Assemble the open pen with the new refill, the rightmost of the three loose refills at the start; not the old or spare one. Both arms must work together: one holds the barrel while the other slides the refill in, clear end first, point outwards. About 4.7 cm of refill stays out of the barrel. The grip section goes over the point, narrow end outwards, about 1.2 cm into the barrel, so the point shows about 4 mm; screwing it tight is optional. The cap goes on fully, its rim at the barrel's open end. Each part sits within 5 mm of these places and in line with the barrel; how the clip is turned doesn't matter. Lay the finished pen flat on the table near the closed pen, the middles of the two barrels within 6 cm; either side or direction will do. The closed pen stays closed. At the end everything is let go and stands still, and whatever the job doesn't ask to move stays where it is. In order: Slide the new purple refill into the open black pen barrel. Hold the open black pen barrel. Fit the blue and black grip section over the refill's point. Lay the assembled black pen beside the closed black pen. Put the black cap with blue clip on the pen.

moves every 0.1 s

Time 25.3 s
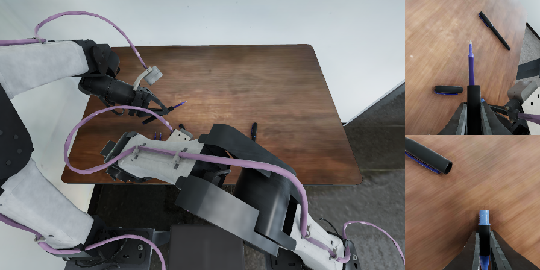C564 R483639296536583544584492447009 L473611320580559496536445425011

R504470509507474489491 L503504496500504500490
R501467513509473491491 L503504495499504500490
R498465516510473492491 L504506494499504499490
R497464517511473493491 L504507494498504499490
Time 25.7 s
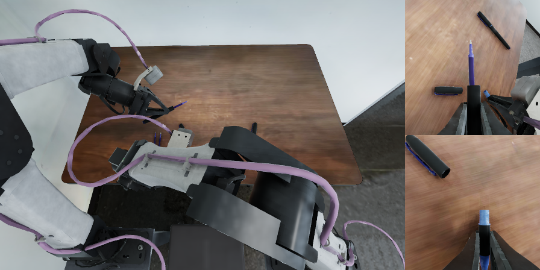C564 R488637297535577554593480468009 L473610320580560495535447423011

R495465518511472493491 L504508493498505500490
R496467518511472493491 L504509493497505500490
R495467518512472493491 L504510493497505500490
R494467519512473493491 L504511493497505500490
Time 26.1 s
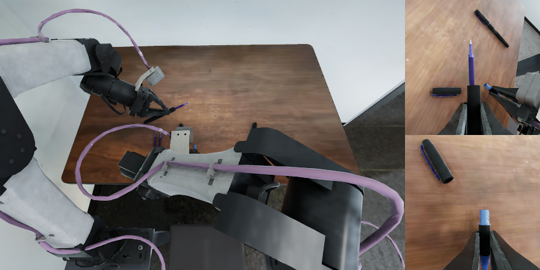C564 R492634299528571565595470492009 L474611319580560493533447421011

R494466520512473493491 L504511493497505500490
R493466521512473494491 L504510493497505500490
R494466521513473494491 L504510493497505500490
R494466522513474495491 L504510493497505499490
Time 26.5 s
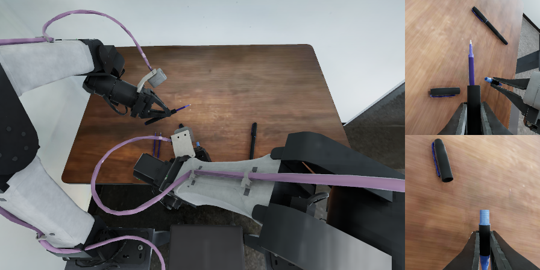C564 R495633300517566573590459516009 L475612319580560491530448420011

R493465522513474495491 L504510493496505499490
R491465522513474495491 L503510492496505500490
R491464521513474496491 L504509492496505500490
R490465520513473496491 L504509492497505500490
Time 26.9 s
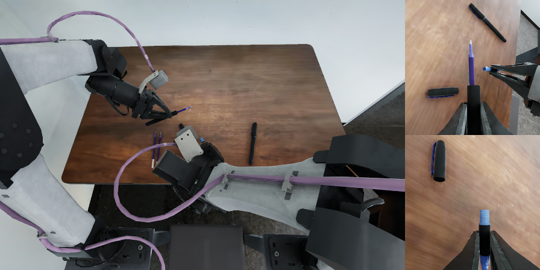C564 R500631303507561579578448534009 L475612318579560488527447419011

R489466519512472497491 L504510492497505500490
R487466519512472497491 L504510492497505500490
R486465519512471497491 L503511492496505500490
R485464518512471498491 L503510492496505500490
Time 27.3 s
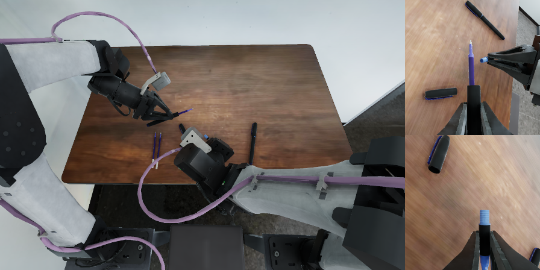C564 R504630306494559581561438549009 L476613317579560486525448418011

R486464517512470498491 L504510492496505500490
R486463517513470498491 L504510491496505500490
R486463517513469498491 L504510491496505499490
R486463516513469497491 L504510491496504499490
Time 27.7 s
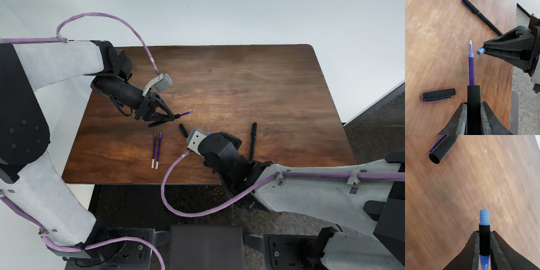C564 R507628309480558579542432560009 L477614316578560483522448418011

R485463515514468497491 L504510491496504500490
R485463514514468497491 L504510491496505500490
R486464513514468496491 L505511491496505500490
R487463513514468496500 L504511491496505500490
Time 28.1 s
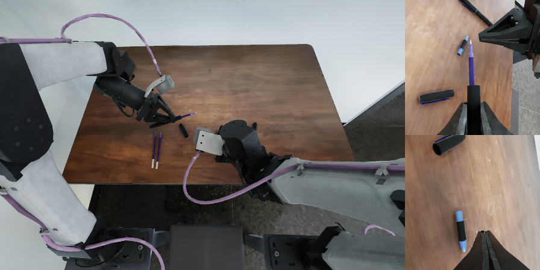C564 R509626313466558574520428566000 L478615316578560481520448417011

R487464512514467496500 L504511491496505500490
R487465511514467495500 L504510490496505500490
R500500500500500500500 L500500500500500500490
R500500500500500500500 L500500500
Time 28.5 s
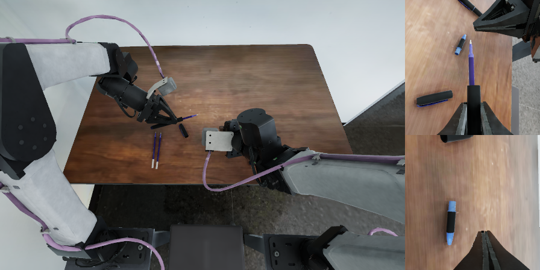C564 R511627314459560569504426567000 L479616315577560479518448416011

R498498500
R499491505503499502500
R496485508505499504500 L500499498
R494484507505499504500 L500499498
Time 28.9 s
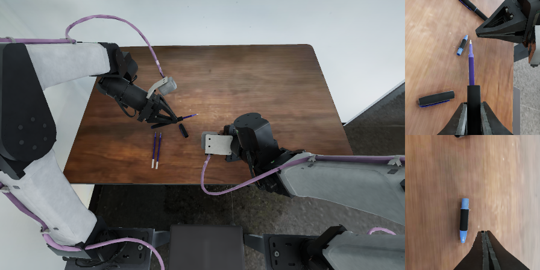C564 R512629313461563567504428569000 L479616316577560480518449416011

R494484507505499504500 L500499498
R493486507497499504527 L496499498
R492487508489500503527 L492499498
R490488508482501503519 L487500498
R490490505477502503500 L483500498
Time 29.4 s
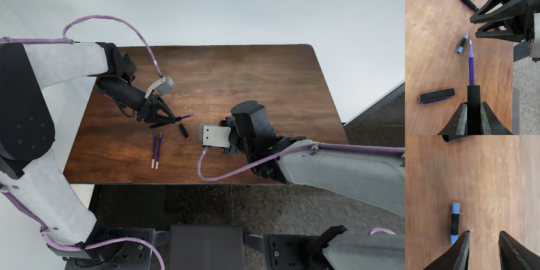C564 R510626317461568562506434575026 L477616316578560481519448417011

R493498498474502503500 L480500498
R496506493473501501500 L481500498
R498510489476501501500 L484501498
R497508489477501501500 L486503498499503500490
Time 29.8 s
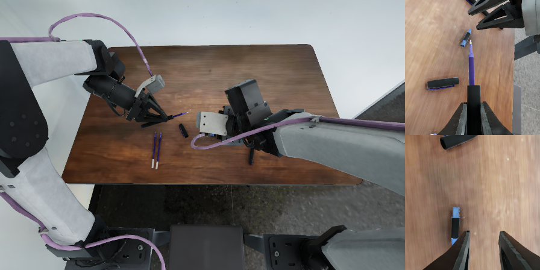C564 R510627317463580547508452587026 L471615316578560482520450416011

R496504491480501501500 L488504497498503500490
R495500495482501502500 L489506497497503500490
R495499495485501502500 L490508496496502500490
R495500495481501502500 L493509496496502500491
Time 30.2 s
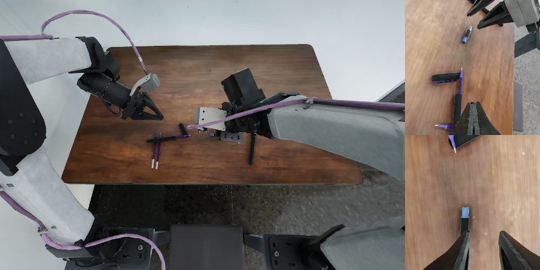C564 R509628317464587535509467594026 L469614316577561482519451415000

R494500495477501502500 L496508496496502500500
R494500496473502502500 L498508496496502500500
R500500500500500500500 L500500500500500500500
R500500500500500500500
